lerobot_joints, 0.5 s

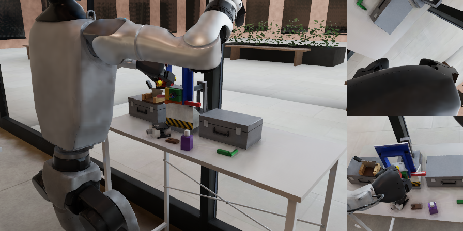R joints -36 -82 -4 -6 -22 -16 16, 344 -220 396, 60 9 -80, 54 69 48, 52, tips -27 55 130, -29 117 127, -56 47 56. L joints -61 41 -73 -26 81 12 -30, 298 1 199, 70 23 -67, 20 -97 -12, 29, tips 11 59 125, 9 94 130, 44 34 51. Camera -389 -638 381, 72 62 -30, 65 -76 0
{"right_j1.pos": -36.4, "right_j2.pos": -81.5, "right_j3.pos": -4.0, "right_j4.pos": -6.0, "right_j5.pos": -21.6, "right_j6.pos": -15.5, "right_j7.pos": 16.0, "right_grip.pos": 55, "right_thumb_x.pos": -27.3, "right_thumb_y.pos": 54.8, "right_thumb_z.pos": 129.8, "right_index_x.pos": -29.0, "right_index_y.pos": 116.7, "right_index_z.pos": 127.0, "right_middle_x.pos": -56.3, "right_middle_y.pos": 47.2, "right_middle_z.pos": 56.0, "left_j1.pos": -61.2, "left_j2.pos": 40.8, "left_j3.pos": -72.6, "left_j4.pos": -26.4, "left_j5.pos": 81.2, "left_j6.pos": 11.8, "left_j7.pos": -30.3, "left_grip.pos": 30, "left_thumb_x.pos": 11.1, "left_thumb_y.pos": 59.2, "left_thumb_z.pos": 125.3, "left_index_x.pos": 9.4, "left_index_y.pos": 94.2, "left_index_z.pos": 130.2, "left_middle_x.pos": 43.8, "left_middle_y.pos": 34.1, "left_middle_z.pos": 51.4}

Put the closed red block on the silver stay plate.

{"right_j1.pos": -36.4, "right_j2.pos": -81.5, "right_j3.pos": -4.0, "right_j4.pos": -6.0, "right_j5.pos": -21.6, "right_j6.pos": -15.5, "right_j7.pos": 16.0, "right_grip.pos": 61, "right_thumb_x.pos": -27.2, "right_thumb_y.pos": 55.1, "right_thumb_z.pos": 129.8, "right_index_x.pos": -29.0, "right_index_y.pos": 116.7, "right_index_z.pos": 127.0, "right_middle_x.pos": -56.3, "right_middle_y.pos": 47.2, "right_middle_z.pos": 56.0, "left_j1.pos": -63.0, "left_j2.pos": 39.7, "left_j3.pos": -72.3, "left_j4.pos": -20.3, "left_j5.pos": 78.5, "left_j6.pos": 9.6, "left_j7.pos": -26.2, "left_grip.pos": 0, "left_thumb_x.pos": 11.1, "left_thumb_y.pos": 59.1, "left_thumb_z.pos": 125.3, "left_index_x.pos": 9.5, "left_index_y.pos": 94.4, "left_index_z.pos": 130.3, "left_middle_x.pos": 43.8, "left_middle_y.pos": 34.1, "left_middle_z.pos": 51.4}
